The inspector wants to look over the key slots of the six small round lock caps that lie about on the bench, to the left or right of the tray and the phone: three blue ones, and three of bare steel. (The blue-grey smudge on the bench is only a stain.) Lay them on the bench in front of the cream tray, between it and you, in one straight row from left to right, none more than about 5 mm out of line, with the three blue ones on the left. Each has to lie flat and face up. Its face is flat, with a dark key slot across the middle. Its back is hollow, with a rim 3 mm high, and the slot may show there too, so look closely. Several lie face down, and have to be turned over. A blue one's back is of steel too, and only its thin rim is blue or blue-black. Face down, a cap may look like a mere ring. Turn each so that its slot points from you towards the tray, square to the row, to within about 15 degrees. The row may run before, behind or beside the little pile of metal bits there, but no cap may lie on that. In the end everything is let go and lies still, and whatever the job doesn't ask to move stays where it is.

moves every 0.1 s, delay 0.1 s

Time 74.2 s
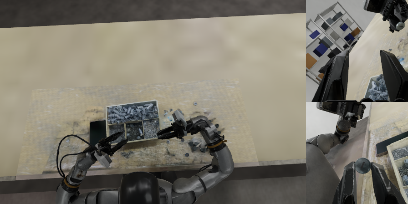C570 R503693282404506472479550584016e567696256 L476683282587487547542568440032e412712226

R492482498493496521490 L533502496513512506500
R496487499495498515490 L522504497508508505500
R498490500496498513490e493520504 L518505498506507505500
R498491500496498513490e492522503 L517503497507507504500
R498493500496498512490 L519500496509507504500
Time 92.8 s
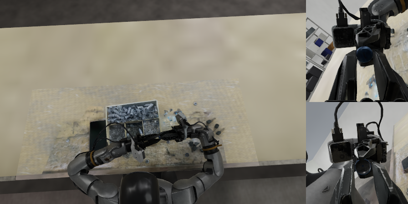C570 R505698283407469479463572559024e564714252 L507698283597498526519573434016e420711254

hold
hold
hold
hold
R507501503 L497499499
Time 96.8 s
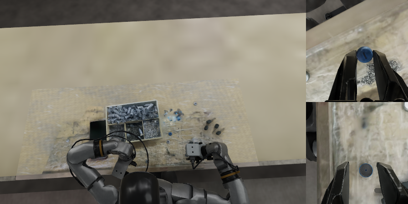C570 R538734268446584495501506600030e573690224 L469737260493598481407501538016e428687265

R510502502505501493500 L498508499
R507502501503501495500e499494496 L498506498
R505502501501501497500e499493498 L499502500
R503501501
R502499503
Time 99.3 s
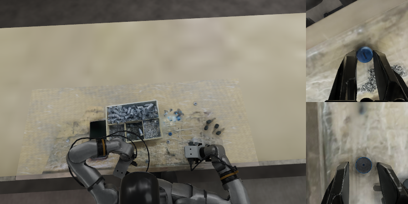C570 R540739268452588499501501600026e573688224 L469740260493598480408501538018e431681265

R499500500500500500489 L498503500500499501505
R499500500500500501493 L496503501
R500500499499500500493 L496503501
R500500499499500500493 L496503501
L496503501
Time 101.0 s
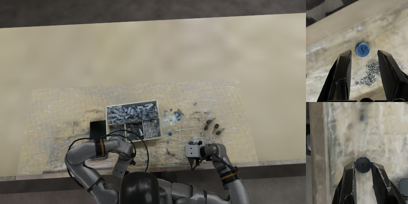C570 R537733268445584497501504600017e573689224 L470735261499597478406507534029e429679263

R476465503497504522490 L519462501491494479500
R475465502497504522490 L521461502491494479500
R474464502496504522490 L521461502492494479500
R474465503496503522490e500495503 L522462503492494478500
R474466503496503522490e500494504 L522462503492494478500
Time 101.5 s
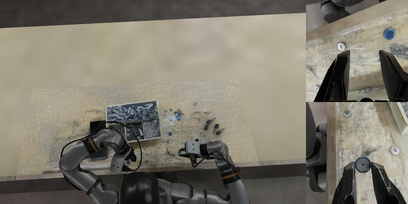C570 R527720269423564496504511599017e573689225 L476721262526591467409535524030e426677259

R475467504497504522490 L522463503491493478500
R475467504498504523490 L522463504491493478500
R476469502497503522490 L521465504491493477500
R477472501496503522490 L520466504491493477500
R479474501496503522490 L519468504492493477500
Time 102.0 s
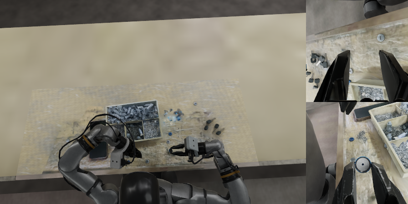C570 R515705270406533498504519598017e573688226 L485707264558571460424565506030e425678258

R480476501497503523490 L518469504492493478500
R482478501497503523490 L517472504492493478500
R483479500496503523490 L516473504492493477500
R485481500496504523490 L514475504492493477500
R486483500496504523490 L512477505493494478500
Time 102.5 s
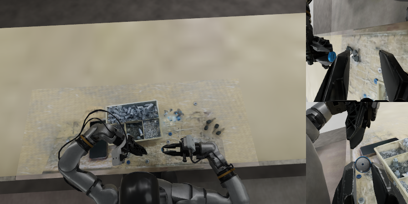C570 R507696270400501501501525597017e574691227 L492698266581543460448585488030e424682258

R489486500496504523490 L511480504494494479500
R490488500496503523490e501526503 L510481504494494479500
R492491499495503523490e500536501 L508483502494494479500
R492495498494503522490 L507484501494494479500
R493501497493502520490 L506487500494494479500
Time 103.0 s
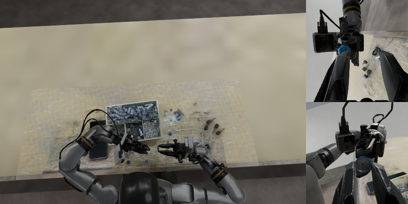C570 R503690270406466507496530595017e573700228 L496693268593512466478593471030e422688258

R494499497495502520490 L505488500494494478500
R496500497497501512490 L503490499498496486500
R496500497499500505490 L501491498501499493500
R497500497 L501492498502500497500e500502500
R498499497 L500493499e500502500
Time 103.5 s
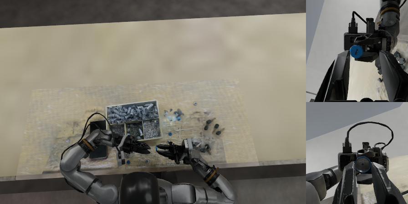C570 R502690270414451512493534594017e571710228 L497691268596493471496593464030e420693257

R498499497 L501493499
R498498497 L501492498
R498498497 L501495499
R499499498 L500496500
L500497501
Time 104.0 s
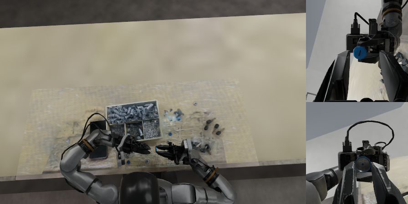C570 R502690269414450511493533594017e571710228 L497690268595493471497594466030e420693257

hold
hold
hold
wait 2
L505501501498499501500
L509501501497498501500
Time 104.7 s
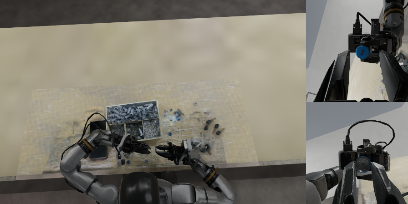C570 R502690269414450511493533594017e571710228 L497690268595492471497594465030e420693257

L510500501496498501500
L509501502496498500500
L507501502496498500500
L507501501
L508502501
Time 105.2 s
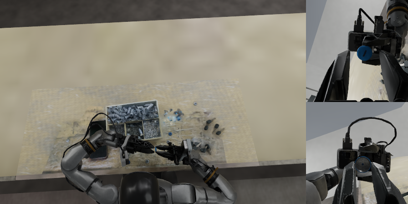C570 R502690269414450511493533594017e571710228 L501689269596491474498592461030e421693258

L507501500
L504502500
L502502500
L501502499
L501502499
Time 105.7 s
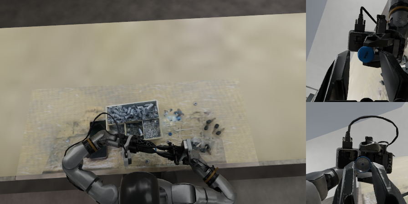C570 R502690269414450511493533594017e571710228 L503689269596490475498591459030e422693259

L500502500501500501480
L500502499502500501480
L500502499501500501488
L500501500501500500493
L500501500501500500493
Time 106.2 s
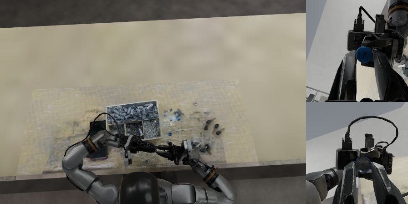C570 R502690269414450511493533594017e571710228 L503690269596491475498591460016e422693259

L500501500500500500494
hold
hold
hold
hold
R500500500500500500515
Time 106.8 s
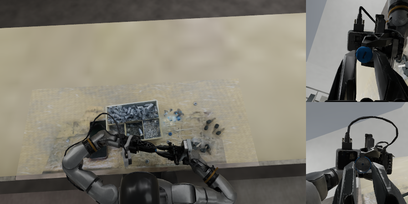C570 R502690269414450511493533594017e571710228 L503690269596491475498592460017e422693259

R500500500500500500515
R500500501500500500511
hold
hold
hold
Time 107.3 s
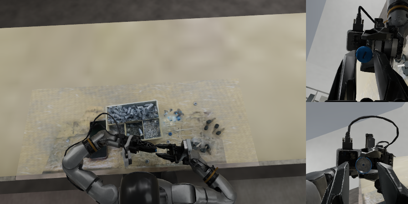C570 R502690269414450510492533594030e571710228 L503690269596491475498592460017e422693259

hold
R507500500 L497499500
R514501501 L494499500
R518507508499502492500 L488508496500500508490
R517513515499504485500 L484516491499500516490
R514519521498504480500 L481523489498500520490
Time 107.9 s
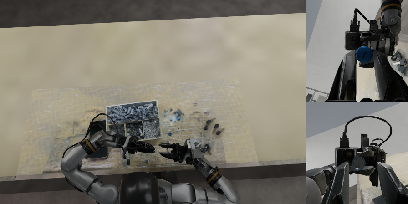C570 R506694272410459514498536593030e572705227 L499693268597501475489591461017e420692256

R511520523498504480500e502487505 L482527489497500521490
R509523525497505480500e501492507 L481530491497500522490
R507525525497506479500 L481531493497500522490
R506528525497505477500 L481532494497500522490
R505528524497505478500 L482532495497500521490
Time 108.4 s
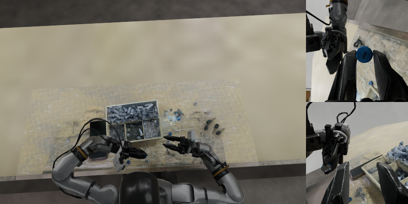C570 R510703281403486520513539591030e574699229 L492705264592529474462583459016e416688249

R506529523496506478500 L483531496497500522490e496502493
R506530522495506478500 L483531497498499522490
R507529519495506477500e499495510 L484529499499499522490
R507528518495506478500e499496510 L485527499500500523490
R509527515496506477500 L486527499499500523490
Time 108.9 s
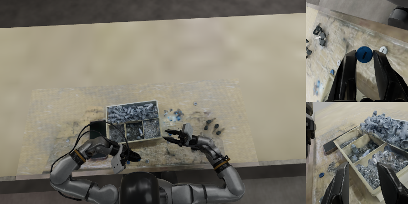C570 R511715290406519527532536588030e573695235 L484718262578557472437565457016e415687247

R509525514497506477500 L487527498499499523490
R511525510496506477500 L488525499499499523490
R511523508496506478500 L489523499498499524490
R512521505496505478500 L491520500498499524490
R512520504496505478500 L491519500498499524490
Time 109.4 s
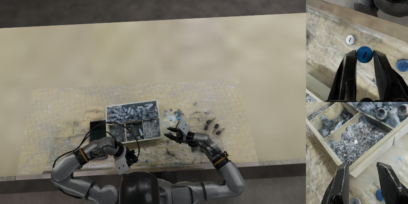C570 R514725294419550531549527583030e573692239 L480728261554579470419539457016e417686250

R512518502496506477500 L492516500499498523490e511501518
R513517501496506478500 L492514501499498523490e513500519
R510512499496504485500 L495508503501498515490
R509509499496504486500 L496505504501498515490
R508507500497505485500 L496504503500498516490
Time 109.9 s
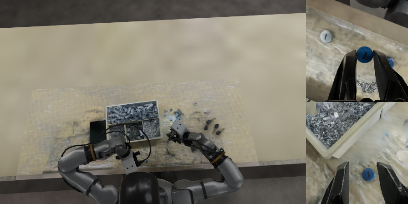C570 R518732295440573533560515578030e572690243 L478734260528591468411512457016e422685258

R506506499497504487500 L498504502500499515490
R506506498497504488500 L497505501500498508490
R506504500497504488500 L498507501500498503490
R505502500497503488500 L498508501
R505503499497503489500 L499509502
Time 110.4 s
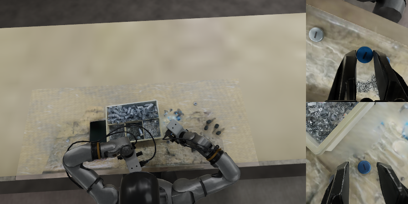C570 R520734294456584532565505576030e570691249 L477736259515593468410500457016e426684262

R506502500498503494500 L499506503
R504500501499502498500 L499503503e502496500
R503498503 L499501503e502495500
R502497503 L499501502
R501497504
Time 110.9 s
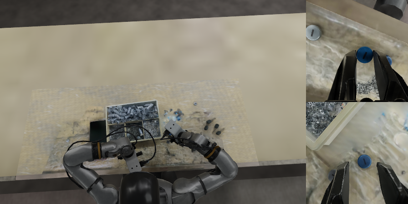C570 R521736293463588530566502575030e569692252 L477737260515594469410500457016e427683262

R501497503
R500497503
R500498501
R500498501
hold
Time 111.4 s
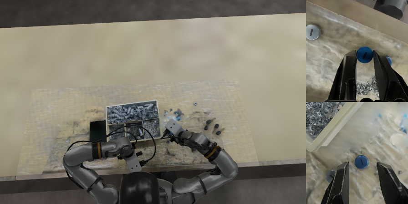C570 R521735294464588531567501574030e569692252 L477738260515594468410499457016e427683262

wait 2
R499504500 L501502501
R498508500 L502503500
R498510501 L502504500
R498510501 L501504500
R499507501 L501504500
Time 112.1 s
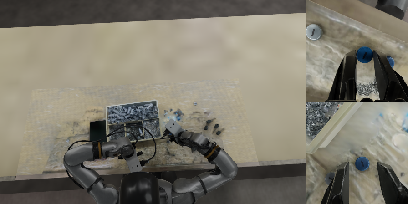C570 R521737294463588531567502574030e569693252 L478738260515594468410500456016e427683263

R499508500 L500503500
R500509500 L500503500
R499507499 L500503500
R499504500 L499503500
R498503499 L499502500
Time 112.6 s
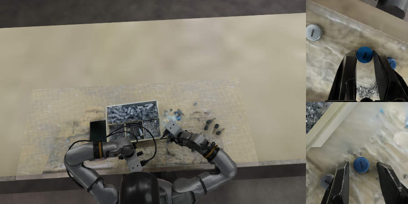C570 R521739295464588532568501574030e569694252 L478739260515594468410500456016e427684263

R499503499 L500502500
R499503499 L500502500
R499502499500500500479 L500502500500500500514
R499502499500500500479 L500501500500500500509
R499502498499500500488 L500501500500500500506e502496500
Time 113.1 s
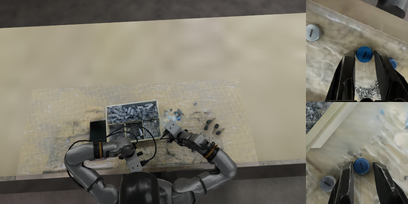C570 R521740295464587532568501574019e569694252 L478740260515594468410500456022e427684263

R500502499499500500494
R500501499499500500494
R500501499499500500494
R500501498
hold
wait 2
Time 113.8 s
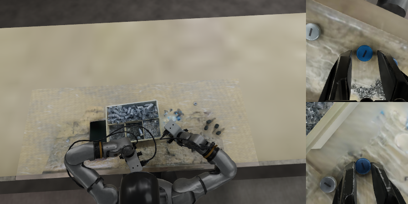C570 R520740295464587533568501574016e569694252 L478740260515594469410500456026e428683263

hold
hold
R500494499 L500493500
R500487499 L500486500
R495480492501491499490 L498484500500500497506
R490476486502484499490 L497486500500500493506
